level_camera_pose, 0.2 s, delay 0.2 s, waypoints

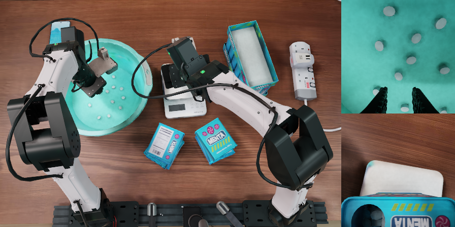R 24 792 393, -16 82 55, 96 1 28, 88. L -251 853 357, 7 100 6, 71 -1 -70, 22. Camera 903, -2 95 30, 100 2 0
R506698348484582555596501528088 L437713339507600506571499430022

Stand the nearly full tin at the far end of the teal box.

R506698348483581556596501528047 L437713339506600506571500430022
